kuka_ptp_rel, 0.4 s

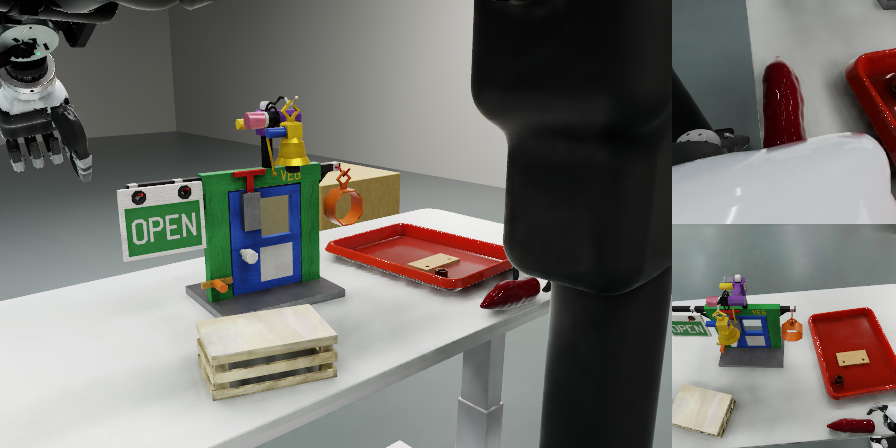R joints 0 -53 13 99 -93 -41 -7, 211 -223 30, 14 75 -64, 99 -17 2, 57, tips -28 95 193, -34 177 214, -42 112 160, -63 117 152, -84 123 145. L joints -47 62 -39 -61 93 -27 -21, 461 410 255, -5 -50 -87, 100 -9 -1, 20, tips 23 122 188, 24 179 198, 32 129 148, 54 134 141, 75 138 136. Camera -334 658 391, 74 -62 -25, -64 -77 0

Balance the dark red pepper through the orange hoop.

R: PTP_REL {A1 -2.59, A2 2.79, A3 3.74, A4 -1.18, A5 -2.75, A6 2.15, A7 -1.35}
R: GRIP(12.5)
R: SET_thumb({thumb_x -0.6, thumb_y 7.7, thumb_z -0.2})
R: SET_index({index_x -2.1, index_y -11.3, index_z 1.3})
L: GRIP(25.2)
